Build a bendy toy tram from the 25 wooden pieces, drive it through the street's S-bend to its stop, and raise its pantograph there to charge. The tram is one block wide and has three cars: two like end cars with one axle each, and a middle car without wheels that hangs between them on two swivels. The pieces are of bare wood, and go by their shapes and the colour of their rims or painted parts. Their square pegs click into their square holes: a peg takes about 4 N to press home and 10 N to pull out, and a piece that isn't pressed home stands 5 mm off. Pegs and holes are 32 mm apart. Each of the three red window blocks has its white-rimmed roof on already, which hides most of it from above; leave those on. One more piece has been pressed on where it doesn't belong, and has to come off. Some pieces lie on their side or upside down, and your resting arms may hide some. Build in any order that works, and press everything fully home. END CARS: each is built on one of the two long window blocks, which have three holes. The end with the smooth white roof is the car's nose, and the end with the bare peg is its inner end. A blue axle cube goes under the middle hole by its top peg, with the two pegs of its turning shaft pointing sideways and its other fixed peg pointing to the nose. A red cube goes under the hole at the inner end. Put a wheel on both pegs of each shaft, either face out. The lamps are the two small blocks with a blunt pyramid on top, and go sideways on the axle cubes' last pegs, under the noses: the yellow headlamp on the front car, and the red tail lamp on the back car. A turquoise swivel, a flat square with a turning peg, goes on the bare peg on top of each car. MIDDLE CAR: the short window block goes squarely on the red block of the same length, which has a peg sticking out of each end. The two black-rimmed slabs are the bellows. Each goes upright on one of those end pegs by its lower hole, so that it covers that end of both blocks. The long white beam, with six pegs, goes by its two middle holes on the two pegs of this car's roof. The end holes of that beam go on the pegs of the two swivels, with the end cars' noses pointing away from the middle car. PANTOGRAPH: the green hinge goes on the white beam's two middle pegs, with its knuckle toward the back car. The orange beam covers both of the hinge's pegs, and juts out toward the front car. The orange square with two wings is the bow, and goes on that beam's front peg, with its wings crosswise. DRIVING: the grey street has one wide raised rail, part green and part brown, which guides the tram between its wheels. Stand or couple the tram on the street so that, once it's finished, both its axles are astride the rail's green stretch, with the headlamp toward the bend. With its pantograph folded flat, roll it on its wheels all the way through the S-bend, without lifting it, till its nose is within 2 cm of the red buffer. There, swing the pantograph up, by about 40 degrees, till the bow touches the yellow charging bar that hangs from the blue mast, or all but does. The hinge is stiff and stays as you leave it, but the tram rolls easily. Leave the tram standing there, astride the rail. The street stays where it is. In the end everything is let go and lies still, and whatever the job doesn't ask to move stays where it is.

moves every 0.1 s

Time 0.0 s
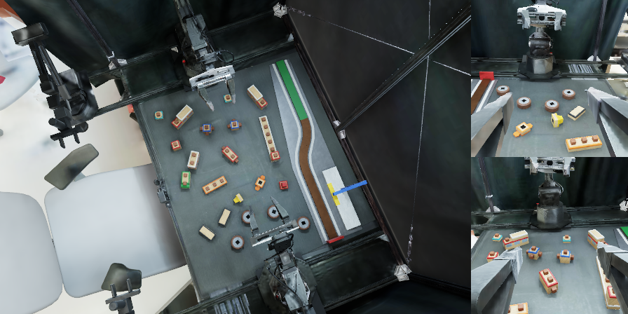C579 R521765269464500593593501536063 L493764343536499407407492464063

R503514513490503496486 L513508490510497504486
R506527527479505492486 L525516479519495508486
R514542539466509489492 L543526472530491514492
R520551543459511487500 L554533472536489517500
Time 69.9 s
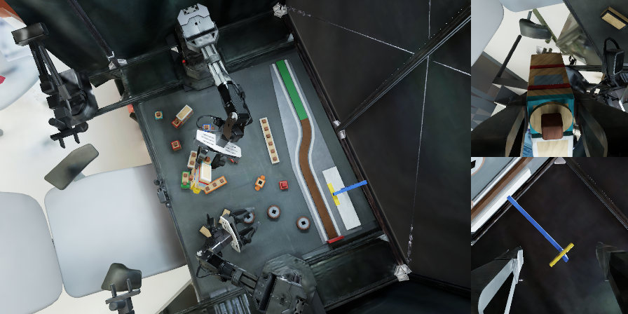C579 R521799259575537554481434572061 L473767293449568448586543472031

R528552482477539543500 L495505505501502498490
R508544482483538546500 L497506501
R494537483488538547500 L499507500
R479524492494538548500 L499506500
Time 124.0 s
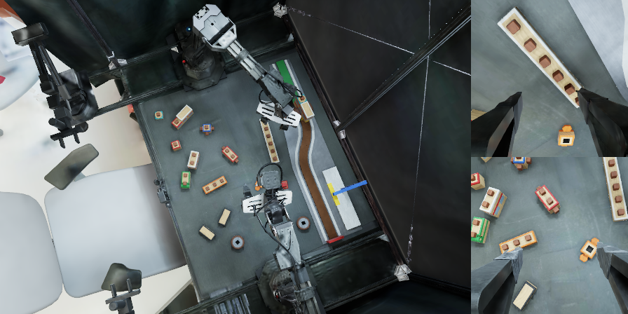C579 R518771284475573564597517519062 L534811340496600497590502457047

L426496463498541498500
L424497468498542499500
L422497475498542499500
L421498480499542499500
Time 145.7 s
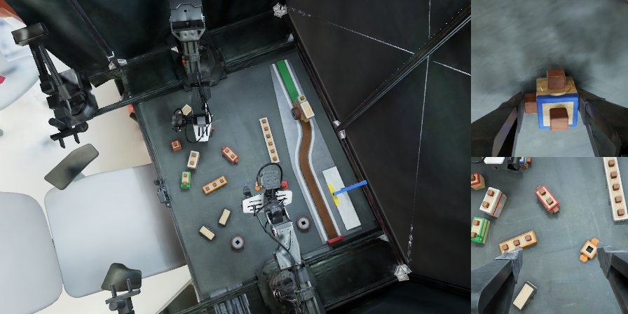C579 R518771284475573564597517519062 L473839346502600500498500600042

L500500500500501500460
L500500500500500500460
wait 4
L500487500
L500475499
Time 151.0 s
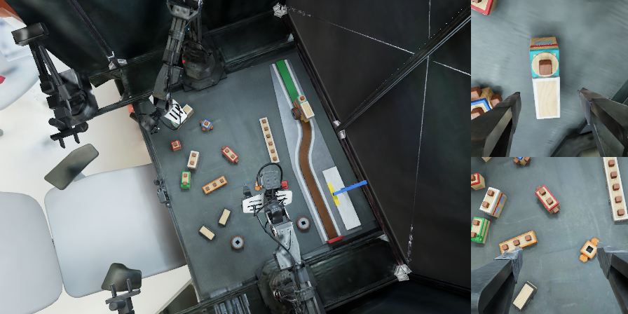C579 R518771284475573564597517519062 L444818356502600502426500567050

L500501498
hold
hold
hold
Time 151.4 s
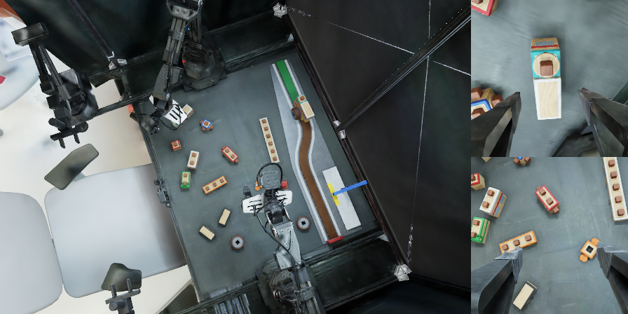C579 R518771284475573564597517519062 L444818355502600502426500567050

hold
hold
L499510500
L499520499
L500529500
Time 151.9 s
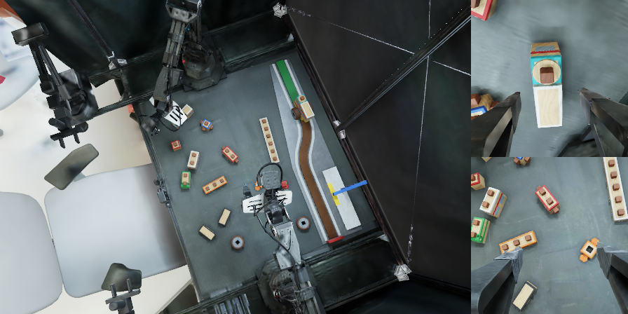C579 R518771284475573564597517519062 L444823355502600502426501567050

L501531500500499500500
L501532500
L500532500
L500528500
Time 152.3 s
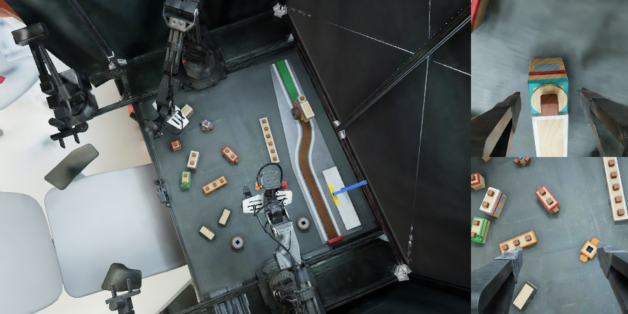C579 R518771284475573564597517519062 L444834355502600502425501567050

L501524500
L501514501
L501506501
hold
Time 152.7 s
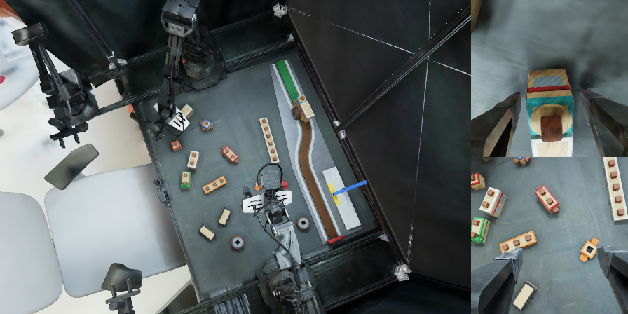C579 R518771284475573564597517519062 L444838355502600501425501567050

hold
L501500500500500500460
L501500500500500500460
L501500500500500500464
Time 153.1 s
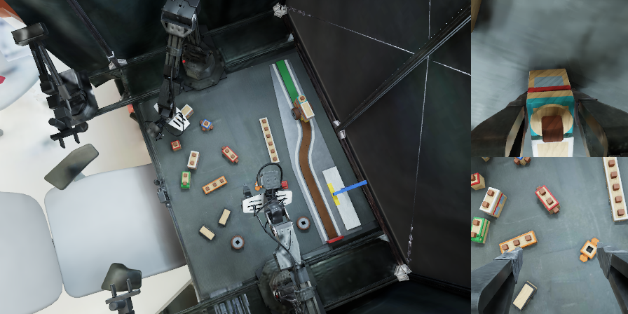C579 R518771284475573564597517519062 L444838355502600501425501567031

L500500500500500500470
L500500501500500500470
L500500500500500500470
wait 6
L500489500
L499477499
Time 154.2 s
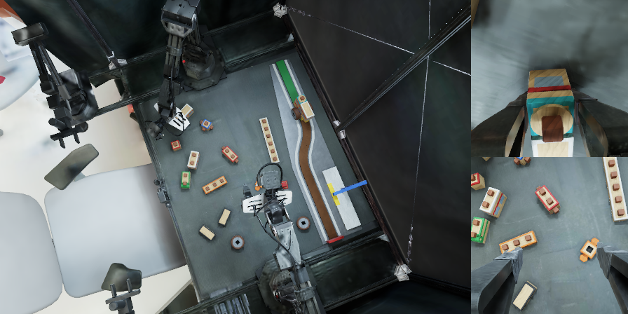C579 R518771284475573564597517519062 L445837356503600503425500567031

L502471498499490500490
L504471493498480500490
L510474492497464500490
L516476491497453500490
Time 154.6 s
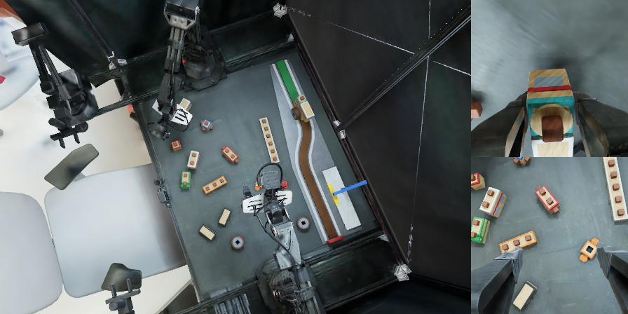C579 R518771284475573564597517519062 L447830357503600504408501540031

L519477491496446500490
L520479491496444500490
L519481491496443500490
L520482491496443499490
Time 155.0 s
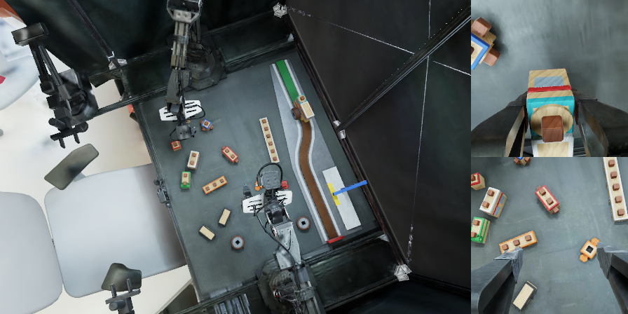C579 R518771284475573564597517519062 L453825356501600504405502469031

L520484492496442499490
L521484491496443499490
L522485492496443500490
L522485492496443500490
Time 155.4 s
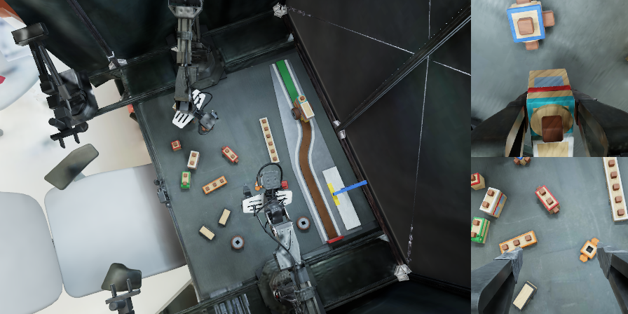C579 R518771284475573564597517519062 L460822355500600502450502413031

L523485493496442499490
L523485493496442499490
L524486494496443499490
L525486495496443499490
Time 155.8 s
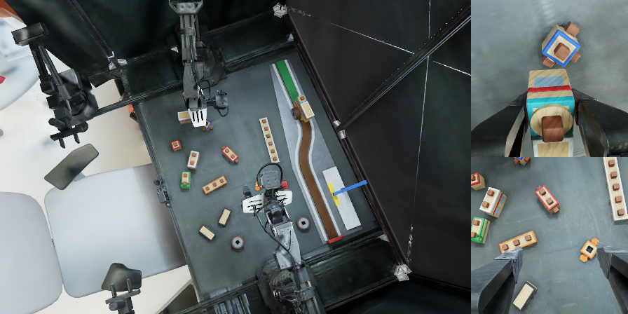C579 R518771284475573564597517519062 L467819354501600500523500403031

L524487496496446500490
L523489497496450500490
L519492497497460500490
L515495497497468500490
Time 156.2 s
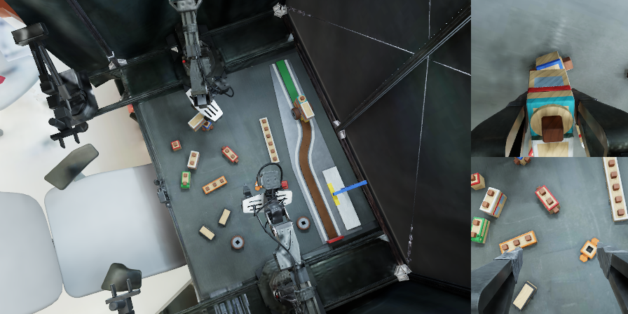C579 R518771284475573564597517519062 L474817354501600498573497432031

L509502495497478501490
L506509495498484502490
L503509497499492502490
L502505499500496501490
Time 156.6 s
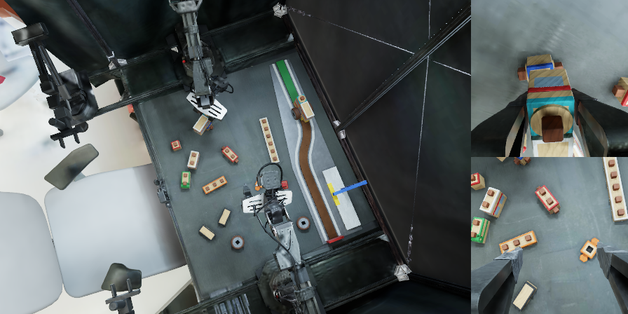C579 R518771284475573564597517519062 L476819353501600495583497445031

L501502501
hold
hold
hold
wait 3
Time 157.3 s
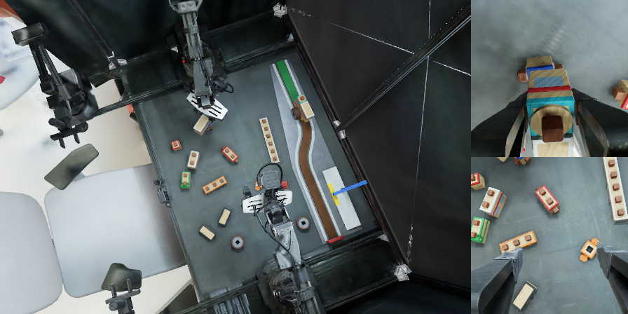C579 R518771284475573564597517519062 L476820353500600495584497446031

hold
L500502501501499501490
L500504503
L501504503500499501490
L500506504501498501490
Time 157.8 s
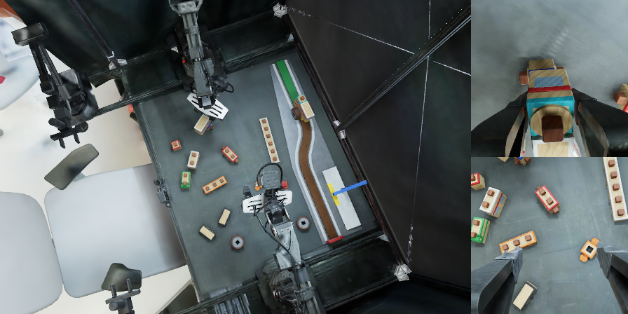C579 R518771284475573564597517519062 L476821354499600496585499447031

L500507505
L500506504
L500507504501498501490
L499507504
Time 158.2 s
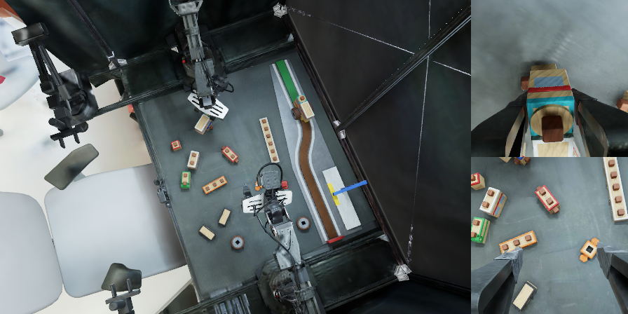C579 R518771284475573564597517519062 L476823355499600497586500449031

L500507504
L500507504501499501490
L500508504
L500507504
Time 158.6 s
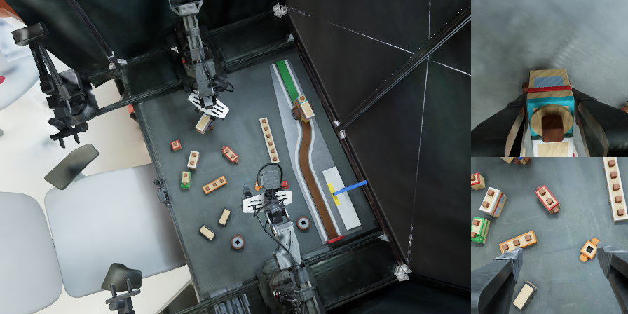C579 R518771284475573564597517519062 L476825356498600498587501450031

L499505503
L499502501
L499504501
L499506501
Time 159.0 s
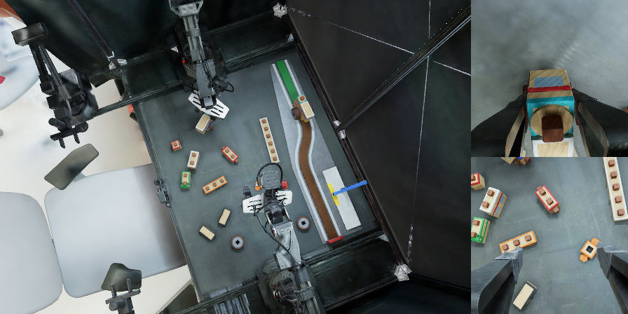C579 R518771284475573564597517519062 L476826356498600498587501451031

L499506501
L500505501
L499504502
L499503501
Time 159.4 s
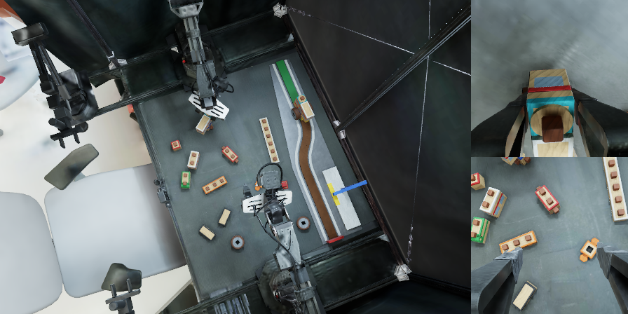C579 R518771284475573564597517519062 L476827356498600498587501451031

L499503502
L499502502
L499502501
L499503501
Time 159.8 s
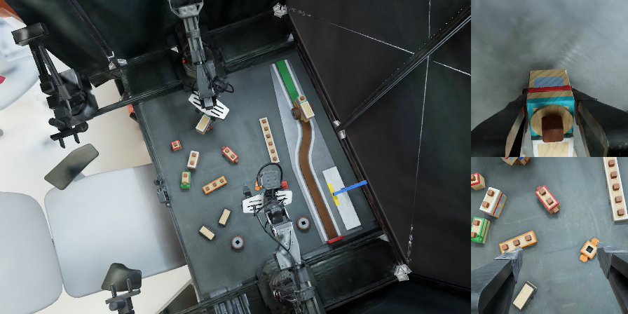C579 R518771284475573564597517519062 L476828356498600498587501451031

L500503500
L500503501
L500503501
L500505502
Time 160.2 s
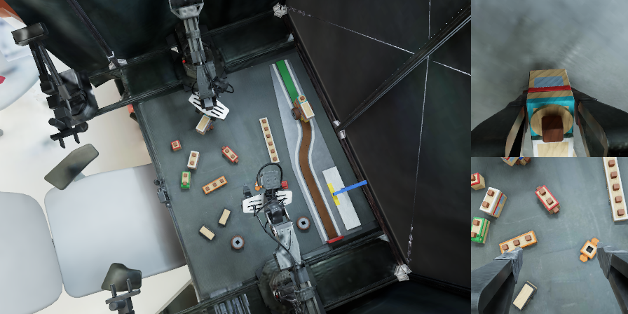C579 R518771284475573564597517519062 L476829356498600498587501451031

L500507503501500500490
L501508504502500499490
L500506504
L501506505503501499490
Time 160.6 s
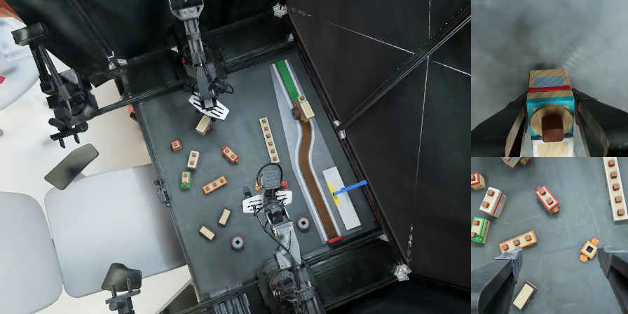C579 R518771284475573564597517519062 L476830356498600498587501451031

L501507507503501499490
L501506506503501499490
L500500500500500500490
L500500500
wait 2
L500490500
L500479500
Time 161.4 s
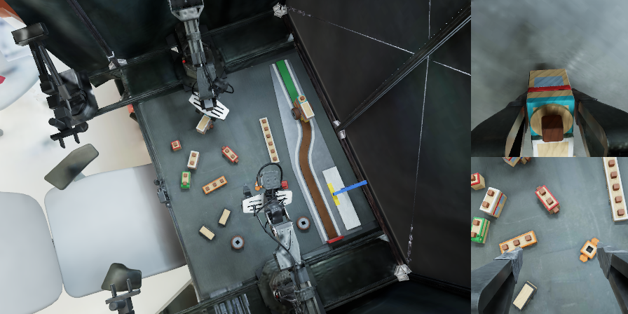C579 R518771284475573564597517519062 L476830358498600501587502451031

L495468490500505500490
L491462478498509499490
L485464472497513499490
L482467471497515499490
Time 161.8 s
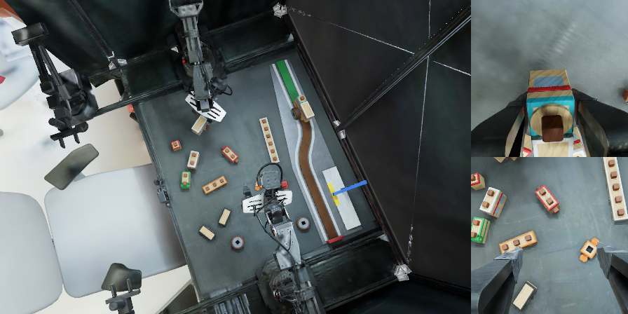C579 R518771284475573564597517519062 L473819352498600501582502443031

L484475476498513499490
L486481480498511499490
L478480475498514499490
L470476467498519498490
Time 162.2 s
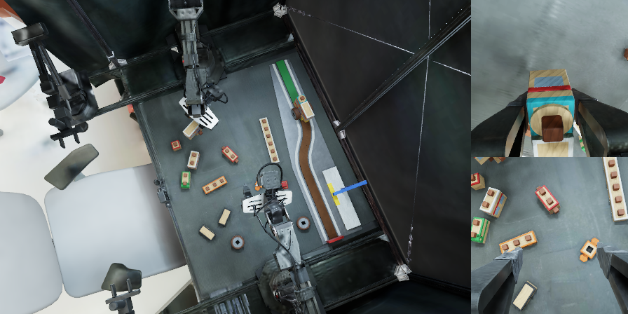C579 R518771284475573564597517519062 L467813345499600501574501432031

L460480464498523498490
L456486464497524498490
L463493472497519499490
L470496479497515499490
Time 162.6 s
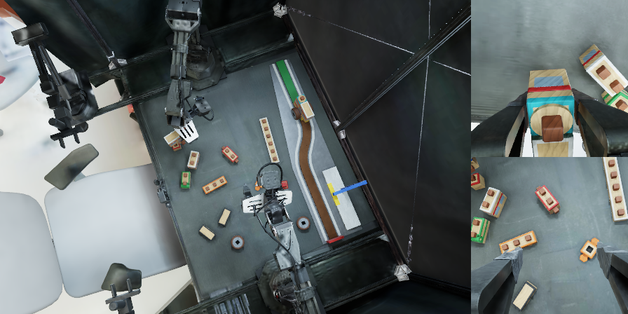C579 R518771284475573564597517519062 L454810335500600500555500417031

L471500481497513499490
L468503480497514499490
L466508481498516500490
L467511483498515501490
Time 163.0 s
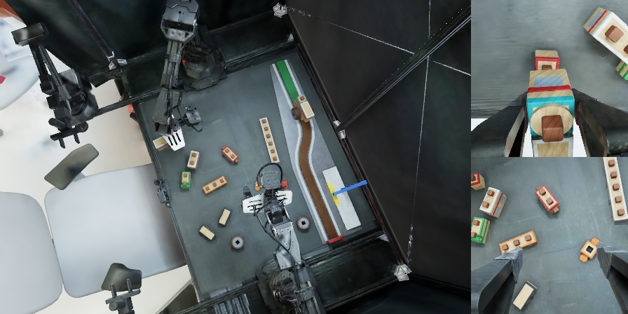C579 R518771284475573564597517519062 L444814330501600501542500409031

L478515489499510502490
L488518494500506503490
L495510497499504502490
L498503499
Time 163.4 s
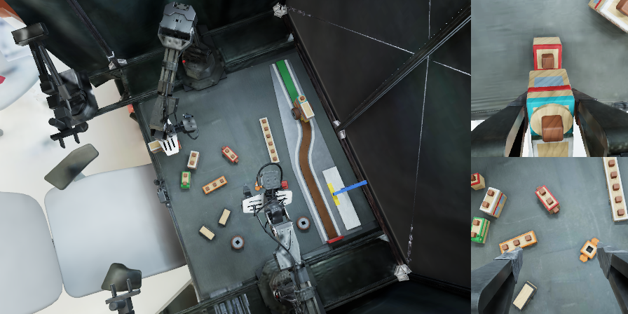C579 R518771284475573564597517519062 L439820328499600501535501406031

hold
L499498500
L500498500
L500497500
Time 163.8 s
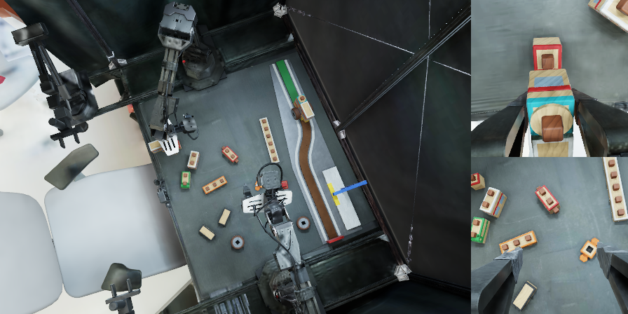C579 R518771284475573564597517519062 L439820329499600501535501406031

L499497500
L499497500
L499497500
L500498500
L500498500
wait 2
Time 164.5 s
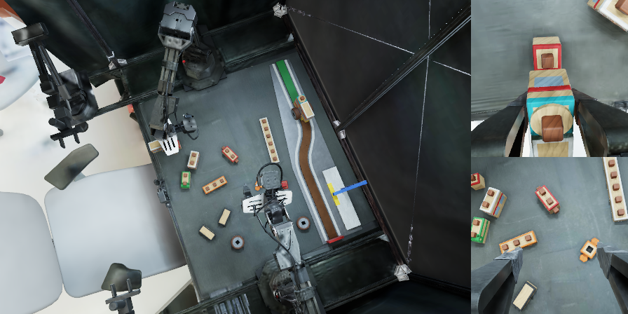C579 R518771284475573564597517519062 L439820329498600500534501406031

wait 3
L500503500
L500506499
L501507499500500501490
L501509500
L503510501
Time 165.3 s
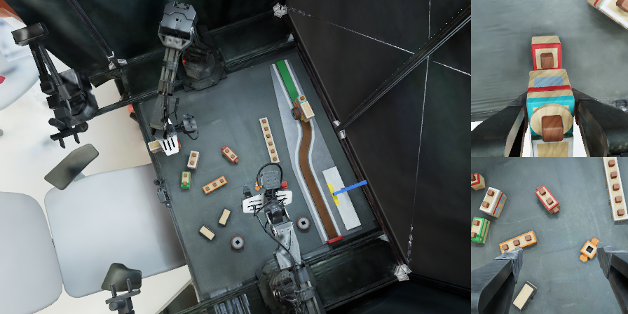C579 R518771284475573564597517519062 L439821328498600499533500406031

L504509501
L505510500
L505512501
L504511501
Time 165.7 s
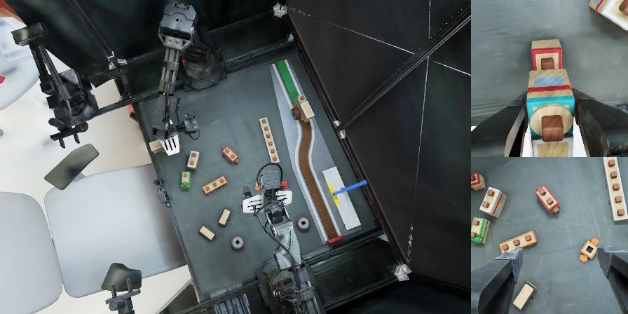C579 R518771284475573564597517519062 L440823329497600499533500406031

L504511501
L504511501
L504512501
L504511500
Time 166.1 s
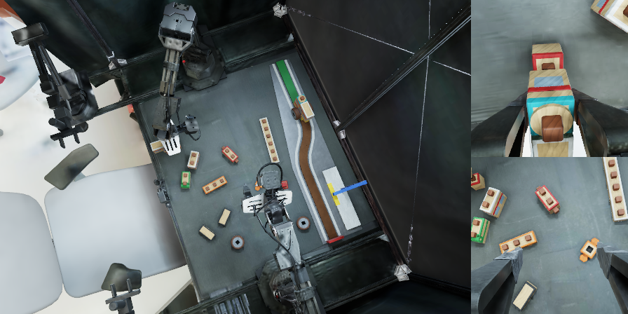C579 R518771284475573564597517519062 L440825329497600499533500406031

L504510500
L503509500
L502508500
L503508501
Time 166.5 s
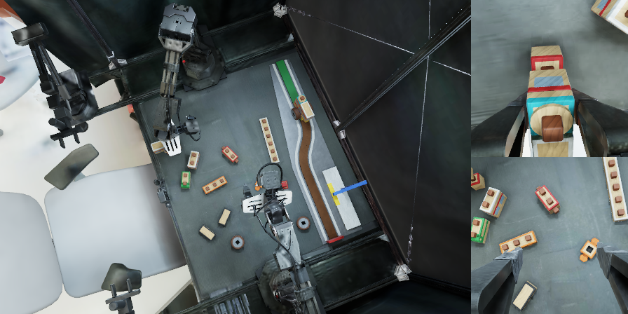C579 R518771284475573564597517519062 L440826329497600499533500406031

L503507501
L503507501
L502507500
L502507500
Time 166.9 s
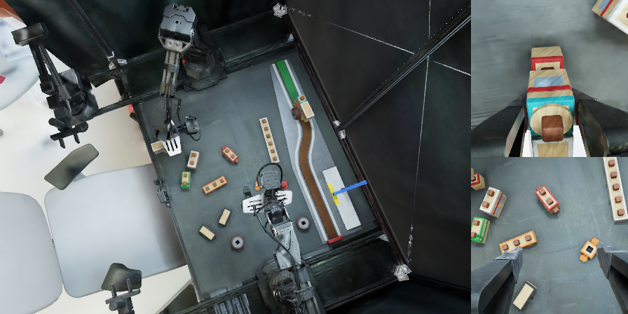C579 R518771284475573564597517519062 L440826329497600499533500406031

L503507501
L503507501
L503509501
L503511501
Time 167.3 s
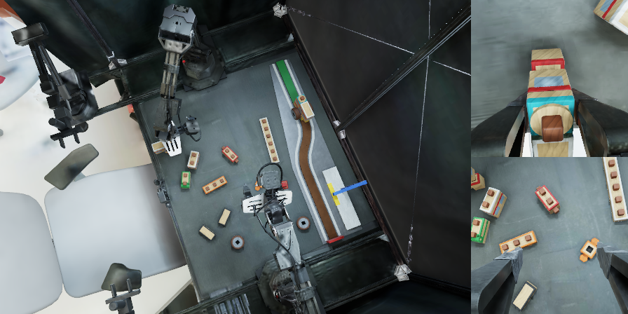C579 R518771284475573564597517519062 L440828329497600499533500406031

L502511501
L502512502502500499490
L501511502
L501509503503500500490
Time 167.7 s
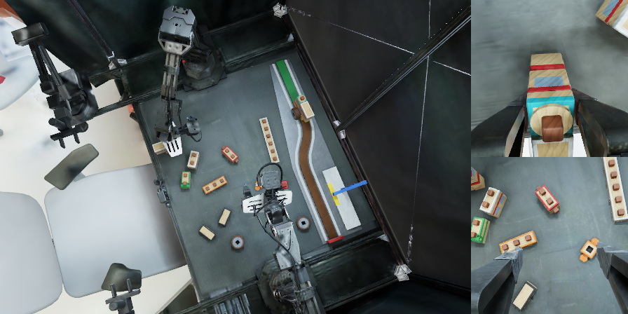C579 R518771284475573564597517519062 L441830329498600500533500406031

L502511504503500499490
L502510505503500499490
L502508504
L501504502
L500501499500500500490
L500500498
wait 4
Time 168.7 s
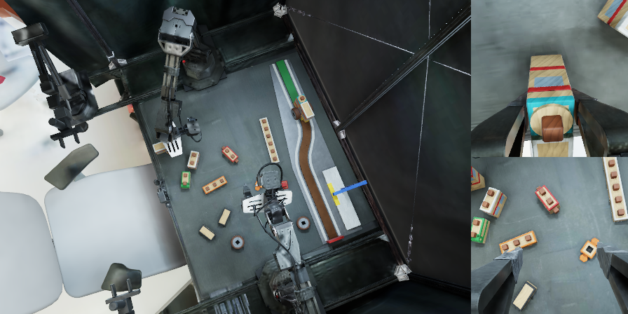C579 R518771284475573564597517519062 L441830329498600501533501406031

L500500498
hold
hold
hold
hold
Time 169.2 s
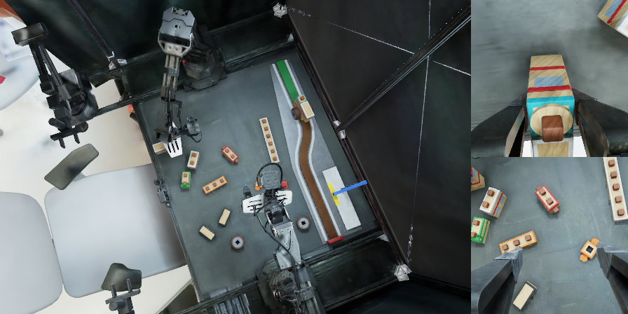C579 R518771284475573564597517519062 L441830329498600501533502406031

R511515506494501495487 L500491500
R521530512488502491487 L500481499
R537548517481504486492 L500475500
R547556518476504485500 L499471500
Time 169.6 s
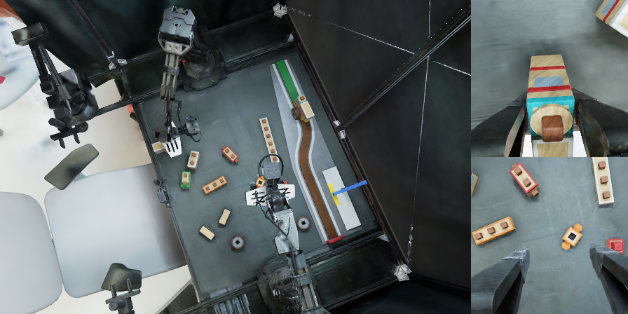C579 R525783287485585551599509515049 L441826329498600503533503406031

R554561512473504485500 L499478499
R557561507472504487500 L499486499
R554557500472503489500 L499492499
R551554495472502492500 L499492499
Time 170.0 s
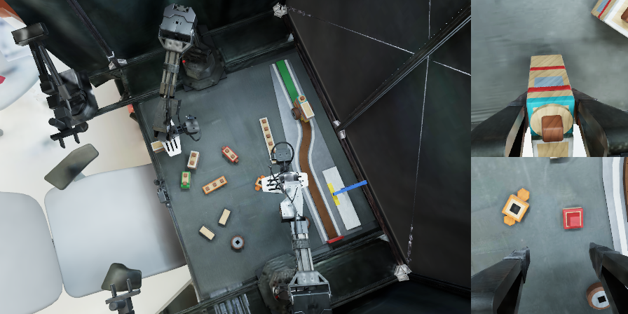C579 R544805289500598518599498511049 L441824329498600502533503406031

R539545493478500495500 L499493499
R528537493483499498500 L499493499
R509529497491497500500 L500495499
R496524501497496502500 L499497500
